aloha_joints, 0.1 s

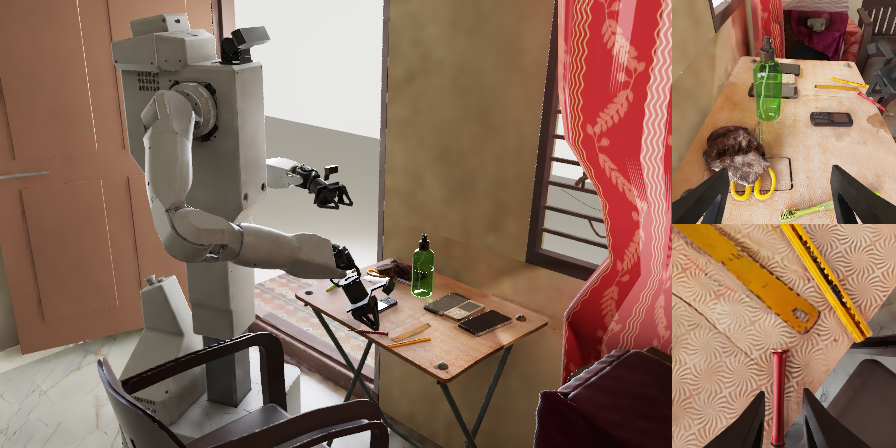R joints -47 -49 82 96 -99 -25 -44, 590 -173 32, 49 7 -87, 15 -99 0, 23. L joints -47 20 12 -137 17 16 20, 347 233 229, 87 -42 -27, -43 -90 1, 62. Camera 1027 -1642 889, -33 88 -34, 94 35 0
[-0.825, 0.349, 0.208, -2.398, 0.301, 0.274, 0.353, 0.69, -0.823, -0.856, 1.433, 1.672, -1.726, -0.430, -0.772, 0.26]

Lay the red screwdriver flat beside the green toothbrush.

[-0.825, 0.349, 0.208, -2.398, 0.301, 0.274, 0.353, 0.69, -0.820, -0.843, 1.439, 1.653, -1.712, -0.426, -0.757, 0.25]
